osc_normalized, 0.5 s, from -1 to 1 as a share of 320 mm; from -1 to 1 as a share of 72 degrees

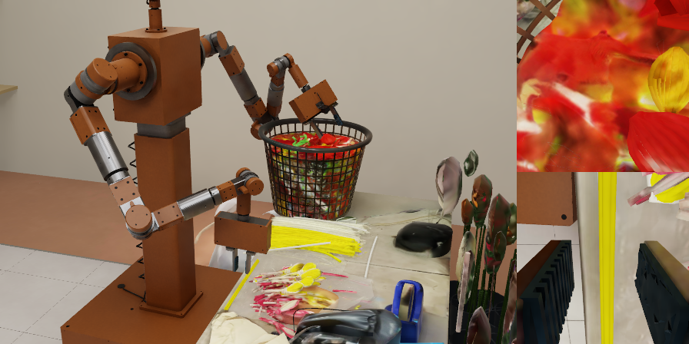R 364 -228 62, -5 2 -100, 100 3 -5, 29. L 469 388 327, 57 -2 -82, -52 -78 -35, 88. Camera 939 -1680 927, -32 88 -34, 94 34 0

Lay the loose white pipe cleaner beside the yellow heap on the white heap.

[0.036, 0.121, 0.003, 0.045, -0.037, -0.137, 0.33, 0.000, 0.000, 0.000, 0.000, 0.000, 0.000, -1.00]
